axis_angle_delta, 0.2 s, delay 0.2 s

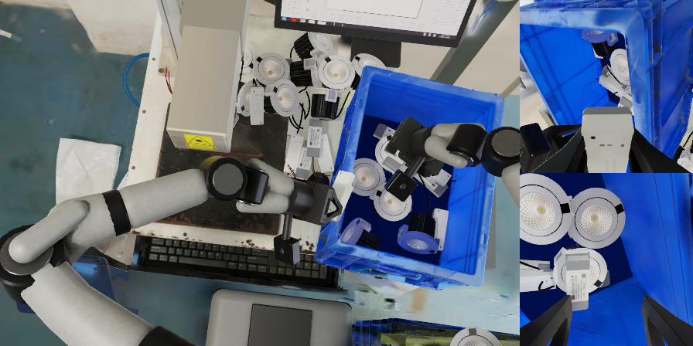R 442 -170 223, 10 25 -96, 42 87 27, 49. L 307 -38 287, 7 -66 -75, 26 74 -62, 28. Camera 94 64 1247, 26 3 -96, 11 -99 0

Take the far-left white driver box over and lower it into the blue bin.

right position: -7.5 3.6 7.4; rotation: 0.89 -0.43 0.18 25.2; gripper: 5.5
left position: 0.0 0.0 0.0; gripper: 0.0
